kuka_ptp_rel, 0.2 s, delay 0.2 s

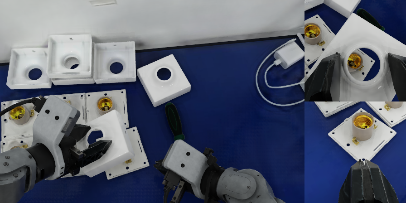R joints -15 -20 23 -32 6 56 31, 254 -3 66, 45 69 -57, 84 -54 -1, 0. L joints -37 66 -12 -19 -82 63 -5, 296 99 140, 45 -65 -62, -65 -71 27, 44. Camera 107 28 727, 38 -4 -92, -12 -99 0

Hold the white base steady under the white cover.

R: PTP_REL {A1 0.13, A2 -0.05, A3 -0.06, A4 -0.16, A5 -0.27, A6 0.18, A7 -0.07}
L: PTP_REL {A1 -1.98, A2 0.23, A3 -2.08, A4 -0.71, A5 2.09, A6 1.69, A7 0.48}
L: GRIP(0.0)
